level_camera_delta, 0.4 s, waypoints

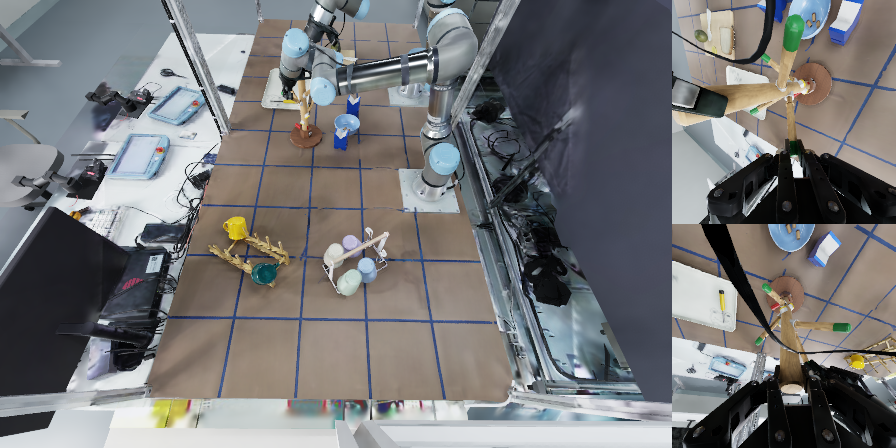R -132 632 1106, -48 86 -15, 31 0 -95, 35. L -192 701 1022, -27 85 45, 17 50 -85, 14. Camera 1015, 2 87 49, 100 -3 0

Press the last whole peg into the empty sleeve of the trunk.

R500500500500500500465 L505508506500500500486
